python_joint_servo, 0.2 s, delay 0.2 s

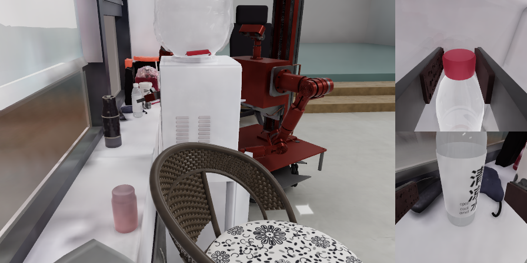R joints 7 76 -28 -94 57 123 143, 429 -513 514, 34 -88 -34, -93 -36 0, 90. L joints -90 -114 119 -68 -67 -66 72, 549 294 300, 86 51 -3, 51 -85 15, 30. Camera 1178 1181 969, -53 -78 -34, -83 56 0
right.servo_j([0.123, 1.335, -0.488, -1.632, 0.992, 2.143, 2.492])
right.gripper.move(0.090)
left.servo_j([-1.569, -1.984, 2.082, -1.189, -1.166, -1.145, 1.260])
left.gripper.move(0.030)

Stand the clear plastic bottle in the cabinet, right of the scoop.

right.servo_j([0.122, 1.240, -0.558, -1.611, 0.911, 2.024, 2.438])
right.gripper.move(0.088)
left.servo_j([-1.585, -1.950, 2.125, -1.185, -1.319, -1.176, 1.456])
left.gripper.move(0.009)
